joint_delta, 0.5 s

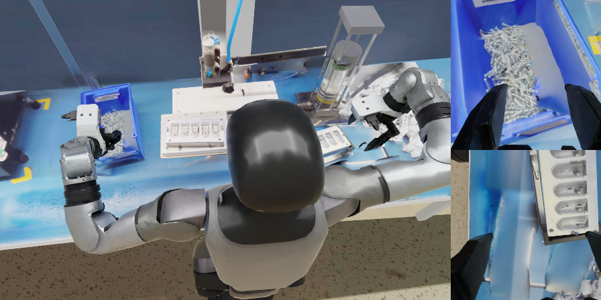R joints -90 -102 88 17 37 -20 92, 214 -287 154, -6 30 -95, 99 16 -1, 81. L joints 1 68 42 -9 -49 68 -28, 276 351 125, 77 -7 -63, -8 -100 1, 48. Camera -185 74 740, 54 -3 -84, -6 -100 0

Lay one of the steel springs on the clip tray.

R500500500500500500500501 L370541326587470557582499
